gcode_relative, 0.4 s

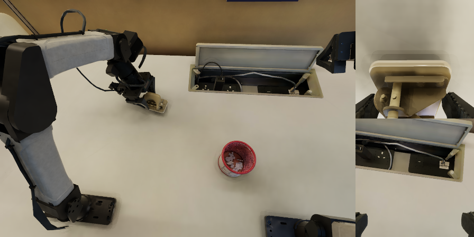R 352 -306 279, 55 5 -83, 13 -99 2, 80. L 366 167 35, -10 -33 -94, 97 -23 -2, 51. Camera 50 2 566, 42 9 -90, 10 -99 -5

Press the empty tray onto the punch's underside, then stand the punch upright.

T1 G91 G1 X-25.2 Y-23.7 Z12.3 A-0.2 B2.1 C-4.0 S80.9
T2 G91 G1 X0.0 Y0.0 Z0.0 A0.0 B0.0 C0.0 S10.3
